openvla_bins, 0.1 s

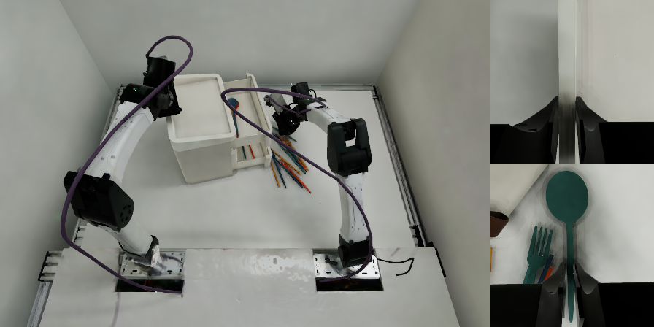R 147 -132 1151, -47 13 87, 57 -72 41, 6. L -240 -170 890, -18 -25 95, 97 -21 13, 15. Camera 950, 0 -50 -87

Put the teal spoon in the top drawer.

129 124 119 127 128 128 0 128 128 128 128 128 128 0
